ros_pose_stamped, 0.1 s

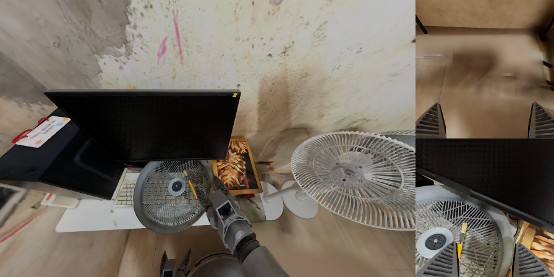R 668 78 167, 74 30 -60, 45 -89 11, 75. L 422 238 -181, 49 1 -87, -2 -100 -2, 119. Base. Camera 541 99 665, 58 -8 -81, -8 -100 3
right_pose: {position: {x: 0.6676, y: 0.0775, z: 0.1675}, orientation: {x: -0.863, y: -0.233, z: -0.446, w: 0.054}}
right_gripper: {position: 0.0753}
left_pose: {position: {x: 0.4223, y: 0.2375, z: -0.1811}, orientation: {x: -0.968, y: 0.012, z: -0.251, w: 0.008}}
left_gripper: {position: 0.1189}
base: {forward: 0.0000, left: 0.0000, turn_left: 0.000}

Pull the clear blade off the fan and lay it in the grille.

right_pose: {position: {x: 0.6476, y: 0.0299, z: 0.1900}, orientation: {x: -0.847, y: -0.248, z: -0.469, w: 0.034}}
right_gripper: {position: 0.0856}
left_pose: {position: {x: 0.4220, y: 0.2376, z: -0.1812}, orientation: {x: -0.968, y: 0.012, z: -0.251, w: 0.008}}
left_gripper: {position: 0.1195}
base: {forward: -0.0001, left: 0.0000, turn_left: -0.001}
